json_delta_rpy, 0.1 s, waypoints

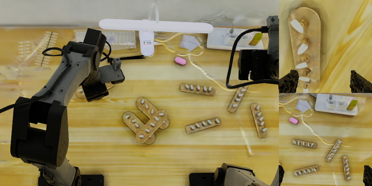R 278 -271 308, 46 0 -89, 1 -100 0, 94. L 298 160 52, -4 1 -100, -93 -37 4, 62. Camera 1 22 967, 30 0 -96, -1 -100 0

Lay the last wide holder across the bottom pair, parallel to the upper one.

{"right": {"position": {"x": -0.1, "y": 0.0, "z": 0.2}}, "left": {"position": {"x": 17.8, "y": 11.4, "z": 4.8}, "rotation": {"roll": -0.1, "pitch": -1.8, "yaw": -0.7}, "grip": 0.67}}
